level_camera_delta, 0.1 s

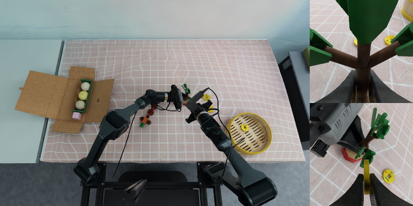R 194 864 306, -7 75 66, 72 -42 55, 6. L 173 963 392, 91 40 14, 15 0 -99, 13. Camera 1016, 0 94 35, 100 0 0

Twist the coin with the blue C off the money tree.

R506489483496508511494 L500500500500500500487
